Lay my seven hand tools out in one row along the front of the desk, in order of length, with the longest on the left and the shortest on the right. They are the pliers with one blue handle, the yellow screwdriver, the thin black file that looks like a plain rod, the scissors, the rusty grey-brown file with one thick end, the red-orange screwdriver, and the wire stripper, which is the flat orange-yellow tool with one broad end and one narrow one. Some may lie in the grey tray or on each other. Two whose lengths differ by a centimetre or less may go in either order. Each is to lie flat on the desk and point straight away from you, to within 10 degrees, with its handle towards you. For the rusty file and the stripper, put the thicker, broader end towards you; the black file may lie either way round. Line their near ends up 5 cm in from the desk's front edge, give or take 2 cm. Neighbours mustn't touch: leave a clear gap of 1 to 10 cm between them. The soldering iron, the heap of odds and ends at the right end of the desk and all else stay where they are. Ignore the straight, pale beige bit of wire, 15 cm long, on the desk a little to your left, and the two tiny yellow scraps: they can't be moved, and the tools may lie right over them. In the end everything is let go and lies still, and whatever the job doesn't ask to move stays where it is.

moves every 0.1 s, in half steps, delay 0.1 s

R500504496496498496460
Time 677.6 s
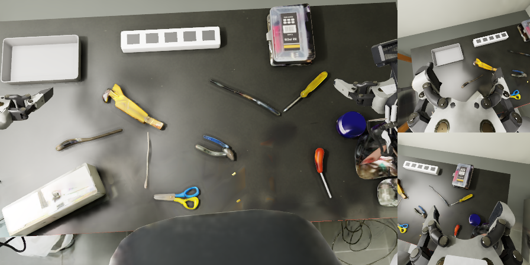C578 R579678322478561576596501527121e602686211 L406666312521559578597496477121e391680201

R498508494495496492460
R497526482484482471460e564442499
R496542470474470452460e592408507
R503554460469450437469
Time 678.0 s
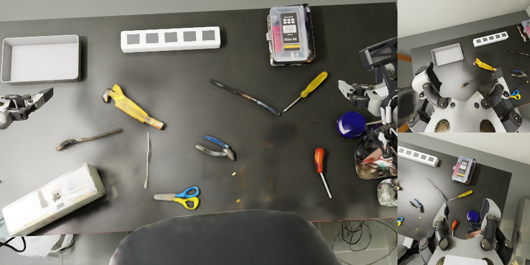C578 R578681319480570568593491536070e608679212 L406666312521559578597496477121e391680201

R499556458467434435484
R503554460467424439495e555394545
R501550460464416445500e544388552
R511548461464416453500
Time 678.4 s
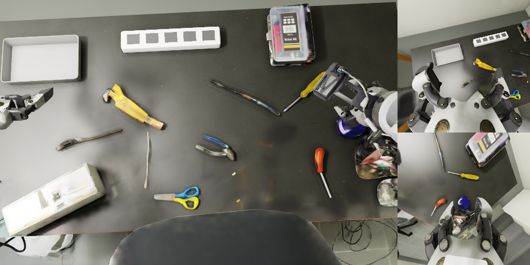C578 R575696308488593535543473586047e621658221 L406666312521559578597496477121e391680201

R509546465463416461500
R507546466468418469500
R503550458471420468500e497370564
R514526479481448484500e481276561
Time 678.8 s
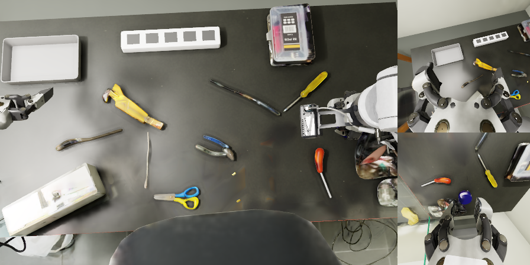C578 R573706300496600509488491599046e622642232 L406666312521559578597496477121e391680201

R515512489489464491500e480298547
R536528473489440487500e460270543
R556544456491414485500e453282534
R571558438493390483500e463324517
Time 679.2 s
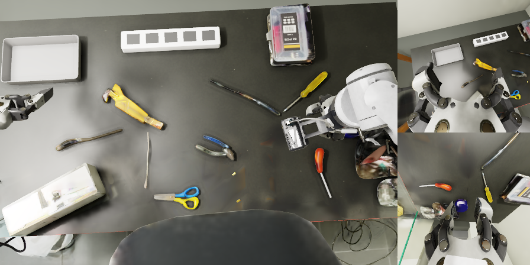C578 R563710300492599507469491595046e620629239 L406666312521559578597496477121e391680201

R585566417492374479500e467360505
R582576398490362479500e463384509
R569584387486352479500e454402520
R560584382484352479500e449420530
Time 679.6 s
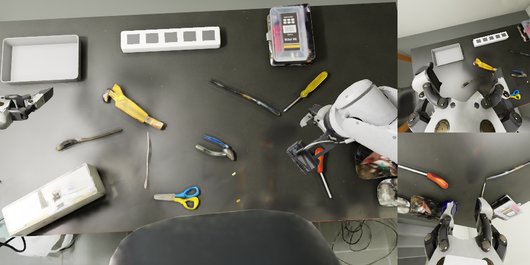C578 R565720297492599511424487564046e615612244 L406666312521559578597496477121e391680201

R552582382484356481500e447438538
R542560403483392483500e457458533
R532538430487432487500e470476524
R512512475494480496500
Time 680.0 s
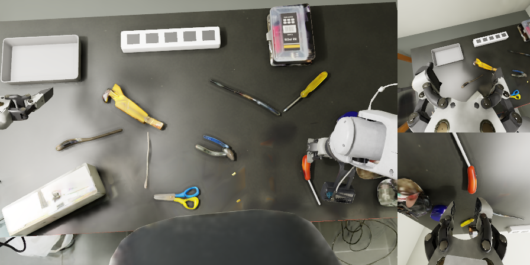C578 R570731281498600500400498503046e609605248 L406666312521559578597496477121e391680201

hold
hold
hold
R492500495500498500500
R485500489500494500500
